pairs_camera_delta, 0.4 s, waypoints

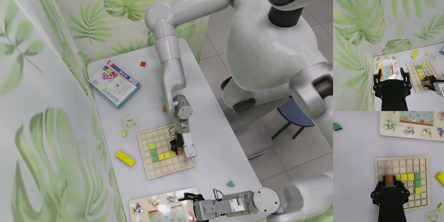R 62 177 974, 2 77 64, -96 19 -20, 28. L 60 316 672, -79 37 49, -18 -90 40, 71. Camera 985, 0 -42 -91

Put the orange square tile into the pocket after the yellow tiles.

R: position x=+3 y=-2 z=+0 rotation rx=+0.9 ry=+2.1 rz=-1.0 grip=-1 | L: position x=+0 y=+0 z=-1 rotation rx=+0.2 ry=+0.0 rz=+0.2 grip=+1
